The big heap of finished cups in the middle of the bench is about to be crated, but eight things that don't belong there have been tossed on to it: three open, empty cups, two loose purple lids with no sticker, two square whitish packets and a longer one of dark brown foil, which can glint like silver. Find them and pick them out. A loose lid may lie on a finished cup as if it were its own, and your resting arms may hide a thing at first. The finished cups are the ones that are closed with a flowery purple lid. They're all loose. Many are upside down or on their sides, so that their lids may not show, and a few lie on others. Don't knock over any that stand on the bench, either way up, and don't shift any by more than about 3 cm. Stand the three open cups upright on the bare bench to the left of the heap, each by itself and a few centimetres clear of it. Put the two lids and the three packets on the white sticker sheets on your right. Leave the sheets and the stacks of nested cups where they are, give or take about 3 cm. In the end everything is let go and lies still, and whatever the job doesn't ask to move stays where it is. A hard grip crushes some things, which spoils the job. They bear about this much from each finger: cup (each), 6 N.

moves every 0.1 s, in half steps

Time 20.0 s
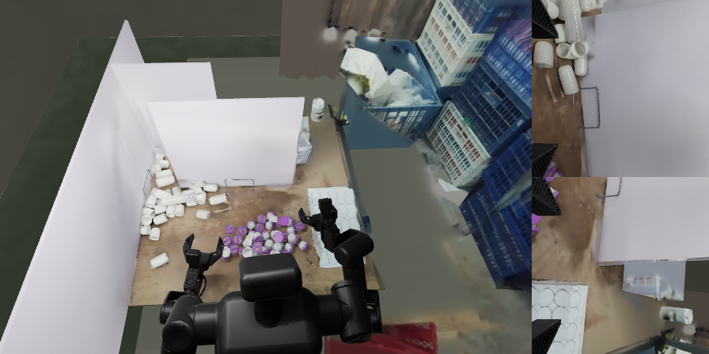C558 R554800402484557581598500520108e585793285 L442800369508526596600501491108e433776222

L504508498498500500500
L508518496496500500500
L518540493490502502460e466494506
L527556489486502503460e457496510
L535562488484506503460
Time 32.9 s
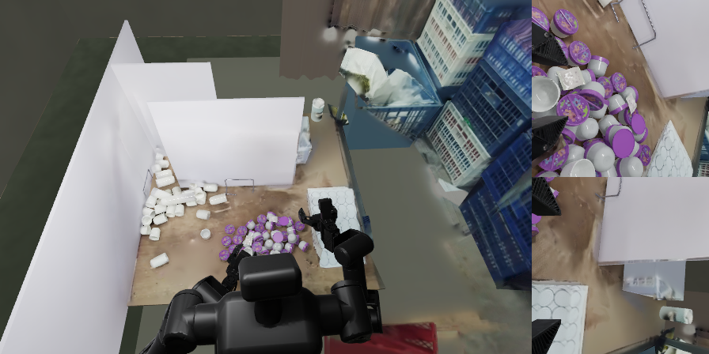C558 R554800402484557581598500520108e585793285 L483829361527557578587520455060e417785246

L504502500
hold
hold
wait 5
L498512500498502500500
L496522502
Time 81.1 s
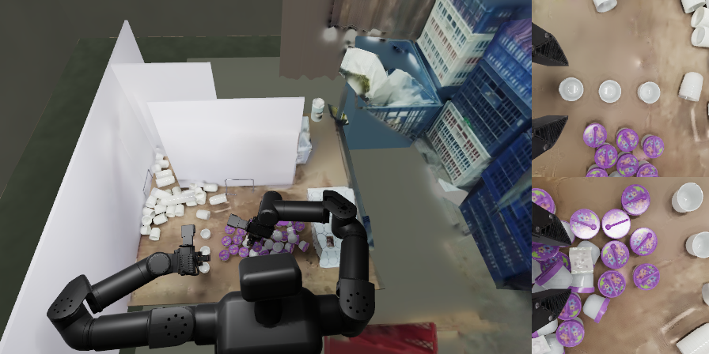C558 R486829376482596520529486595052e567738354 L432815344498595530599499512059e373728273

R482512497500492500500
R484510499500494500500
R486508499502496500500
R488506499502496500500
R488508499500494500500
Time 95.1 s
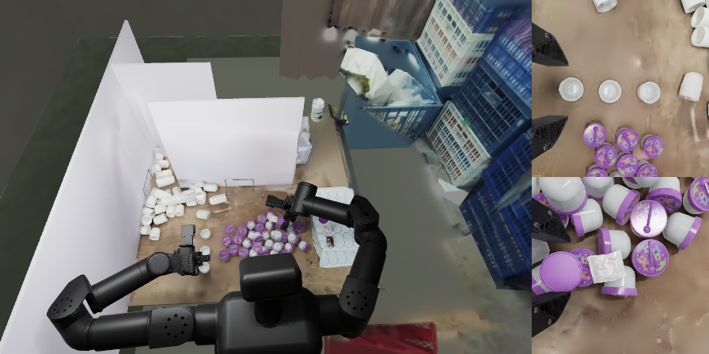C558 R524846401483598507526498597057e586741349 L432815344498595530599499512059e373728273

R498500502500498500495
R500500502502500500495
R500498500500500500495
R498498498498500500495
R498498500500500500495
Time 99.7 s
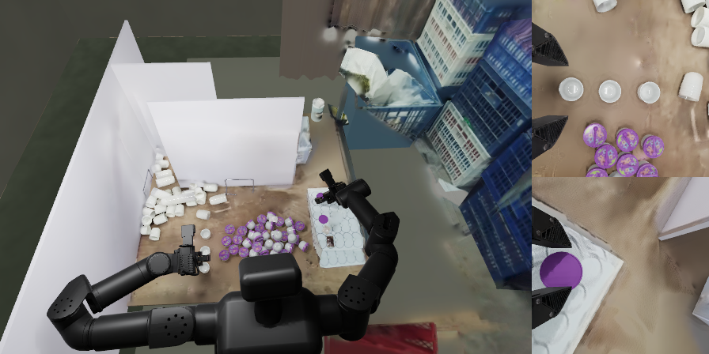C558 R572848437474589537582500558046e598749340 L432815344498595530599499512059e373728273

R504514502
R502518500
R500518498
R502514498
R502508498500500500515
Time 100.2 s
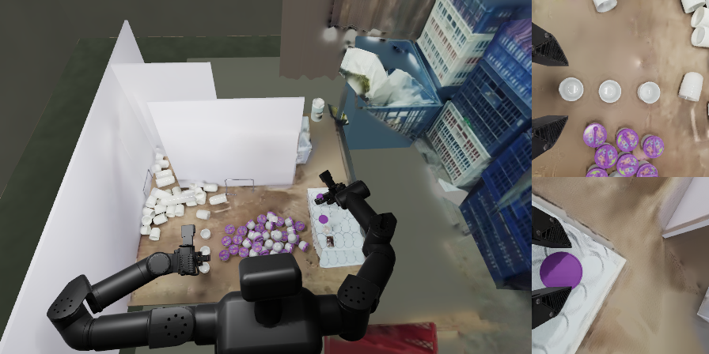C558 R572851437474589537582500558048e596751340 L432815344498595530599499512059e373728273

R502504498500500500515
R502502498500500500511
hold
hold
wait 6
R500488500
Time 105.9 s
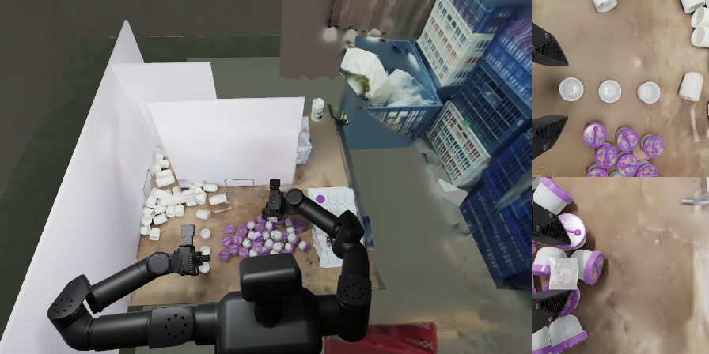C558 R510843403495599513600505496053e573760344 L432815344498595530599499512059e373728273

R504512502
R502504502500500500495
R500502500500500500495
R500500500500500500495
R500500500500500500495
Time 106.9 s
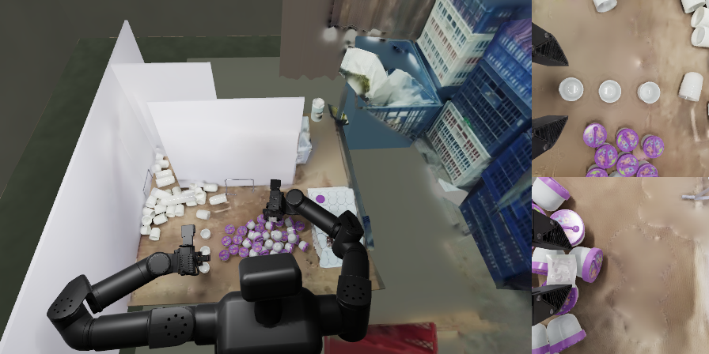C558 R511844404496599513600505496041e573760344 L432815344498595530599499512059e373728273

R500500502500500500495
R500500500500500500495
R500500500500500500495
R500500500500500500495
R500500500500500500495
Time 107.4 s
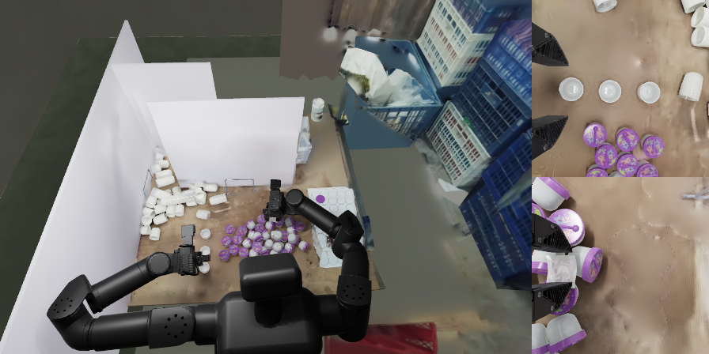C558 R511844404496599513600505496036e573760344 L432815344498595530599499512059e373728273

R500500500500500500495
R500500500500500500495
R500494500500500500508
R500486500
R498462500
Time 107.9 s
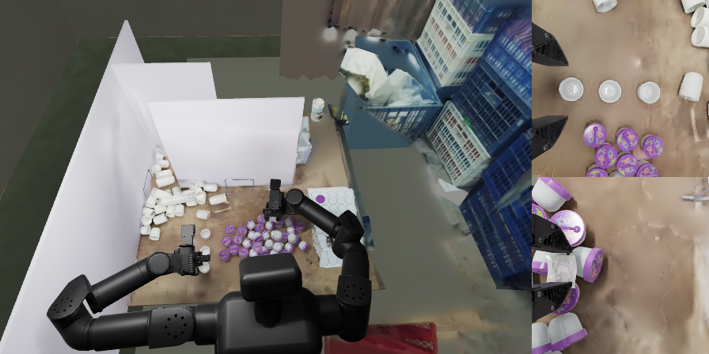C558 R511842403496599513600504496035e573760345 L432815344498595530599499512059e373728273

R498442502
R498442504
R498450504
R498474502e512480509
R498490502e508484506
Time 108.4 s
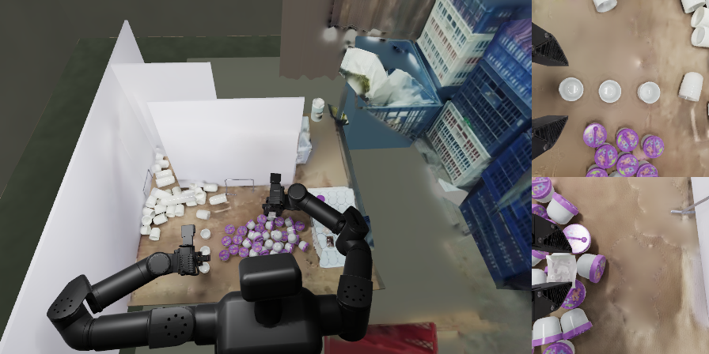C558 R510832404495599513600505496035e576756346 L432815344498595530599499512059e373728273

R504500500
hold
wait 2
R508502502
R518504505502500500500
R541508512
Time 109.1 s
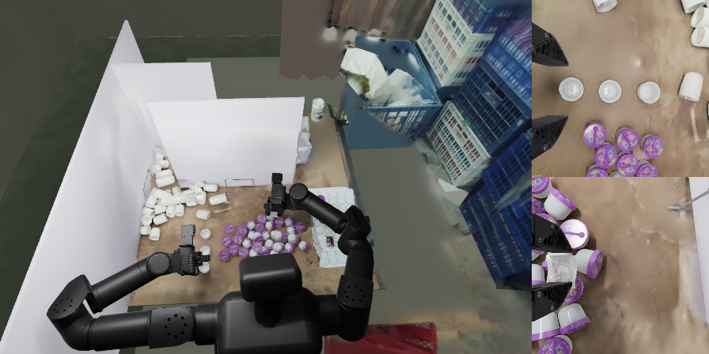C558 R513832405495599514600505496035e578755346 L432815344498595530599499512059e373728273

R557512515504500498500
R569516519
R569516517502500496500e536486494
R573516519504500496500e534484494
R575514524504500496500
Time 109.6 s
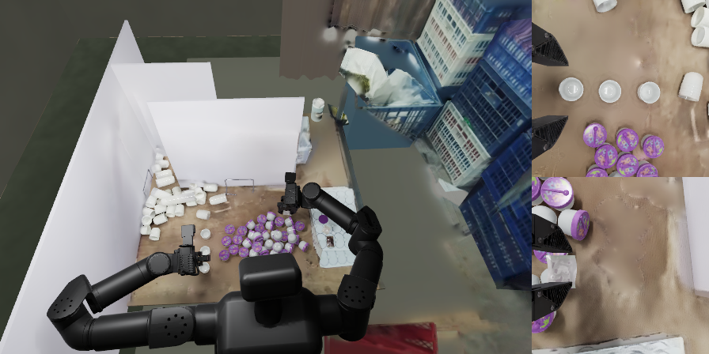C558 R529836409496598517600504497035e587753344 L432815344498595530599499512059e373728273

R573514521504500496500
R573514521
R575516520504502496500
R575514522504502496500
R571516517
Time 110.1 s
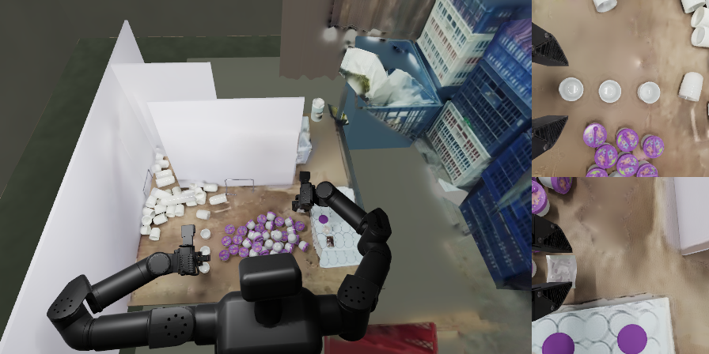C558 R546839415498598521600503497035e593751342 L432815344498595530599499512059e373728273

R575516520504502496500
R575514522504502496500e519502489
R573514519504500498500
R569516519
R569514515502502496500
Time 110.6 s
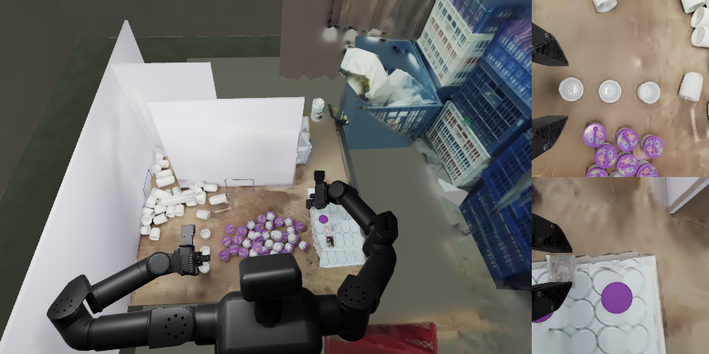C558 R564843420499597524600502497035e597750340 L432815344498595530599499512059e373728273

R546508510
R534512508
R532518510
R534518508502500498500
R520510503
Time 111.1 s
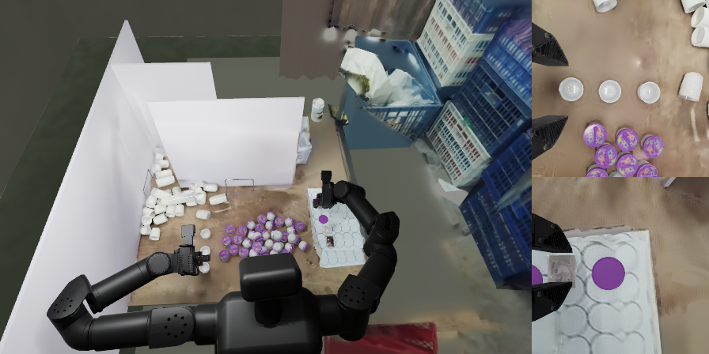C558 R571845423500597526600501497035e598749340 L432815344498595530599499512059e373728273

R512514499
R504520498
R506522498
R504520498
R506518498
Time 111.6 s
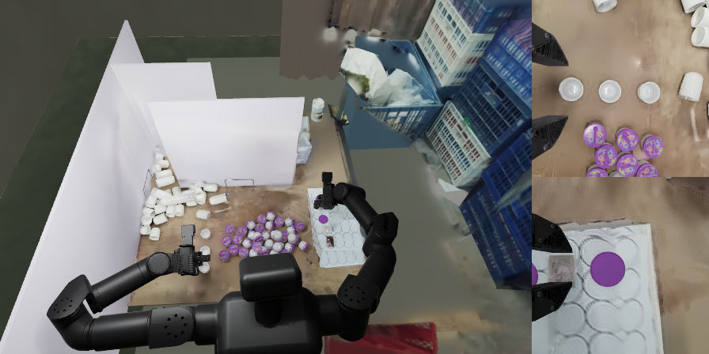C558 R573849423500597526600501497035e597750340 L432815344498595530599499512059e373728273

R504514498
R504514498
R502516498
R504512496500500498514
R504506498500500498514
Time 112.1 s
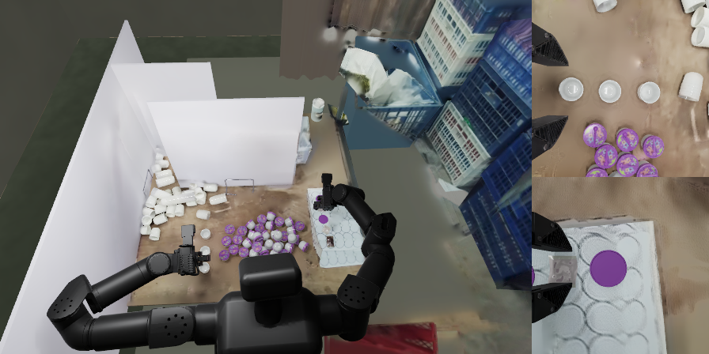C558 R573851423500597526600500497041e596751340 L432815344498595530599499512059e373728273

R502504498500500500511
R502502498500500500505
R502502498
hold
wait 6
R500488500
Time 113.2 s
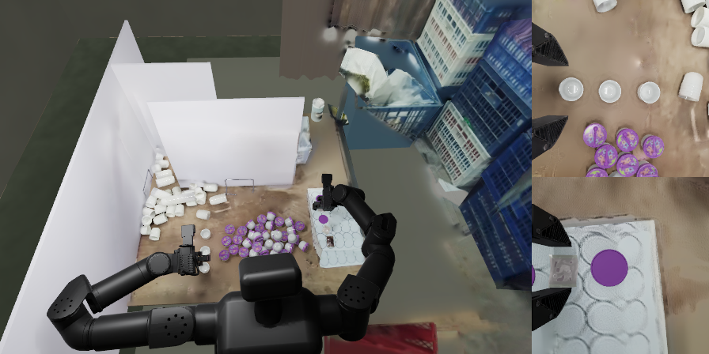C558 R573852423501597526600500497049e597751340 L432815344498595530599499512059e373728273

R500476500
R500450502
R500428504
R498414506
R498412506
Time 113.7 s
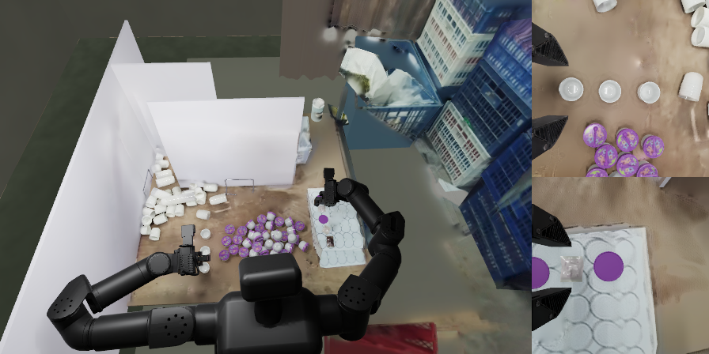C558 R573837422501597526600500497049e601746339 L432815344498595530599499512059e373728273

R498434506
R500454506
R498480500
R498490502
hold
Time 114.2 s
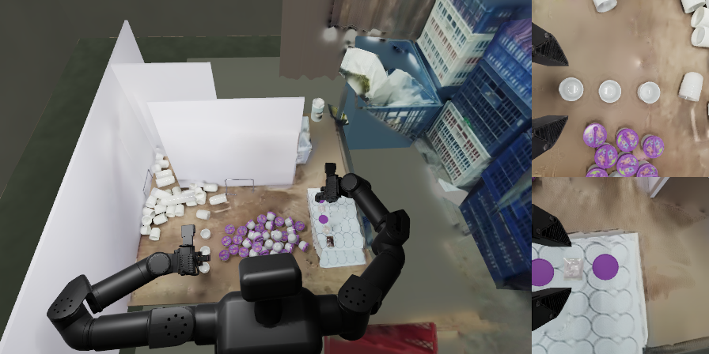C558 R573830423501596526600500497049e603743339 L432815344498595530599499512059e373728273

hold
hold
hold
hold
hold
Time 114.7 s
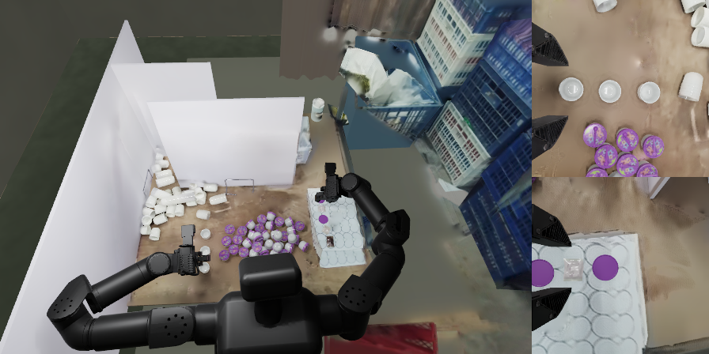C558 R573829423501596526600500497049e603743339 L432815344498595530599499512059e373728273

hold
hold
hold
hold
hold
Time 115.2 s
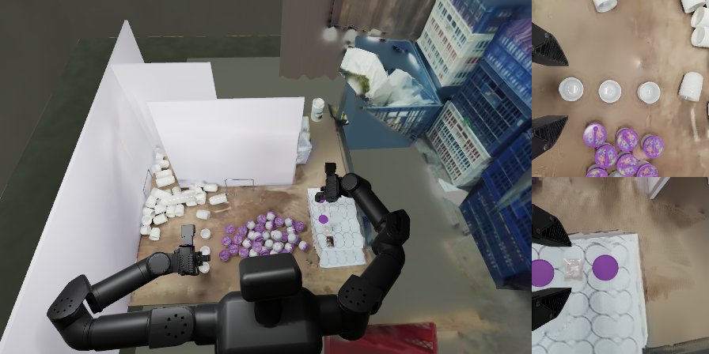C558 R573829423501596526600500497049e603743339 L432815344498595530599499512059e373728273

done
